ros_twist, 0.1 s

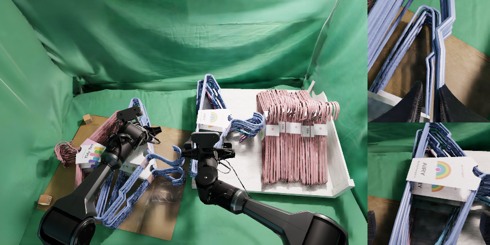R 382 -10 206, 87 -1 -49, -1 -100 0, 99. L 421 218 182, 53 12 -84, 32 -95 6, 14. Camera 2 3 910, 54 8 -84, 3 -100 -8

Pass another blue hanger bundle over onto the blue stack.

right_twist: {linear: {x: 0.006, y: 0.002, z: -0.027}, angular: {x: 0.02, y: 0.02, z: -0.03}}
right_gripper: {position: 0.100}
left_twist: {linear: {x: -0.006, y: -0.001, z: -0.025}, angular: {x: 0.04, y: 0.04, z: -0.02}}
left_gripper: {position: 0.000}
